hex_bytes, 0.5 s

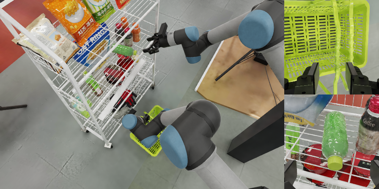R 23 855 831, -81 53 24, 28 0 96, 85. L 16 1170 465, 29 91 31, 61 -42 67, 32. Camera 1620, 0 86 50, 100 0 0

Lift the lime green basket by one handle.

80080080080080080000073E844C8F800800800A02
